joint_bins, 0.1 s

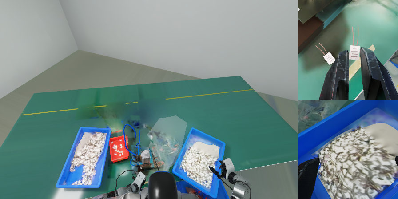R joints 29 -66 -57 1 40 41 71, 205 -366 217, 72 37 -59, 39 -92 -9, 82. L joints 7 78 -49 -50 -52 16 27, 144 86 43, 52 -48 -71, -60 -79 9, 10. Camera -49 69 1094, 67 -1 -74, 1 -100 2

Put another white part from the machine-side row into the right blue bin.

128 128 128 128 128 128 128 255 123 127 127 128 130 132 121 0
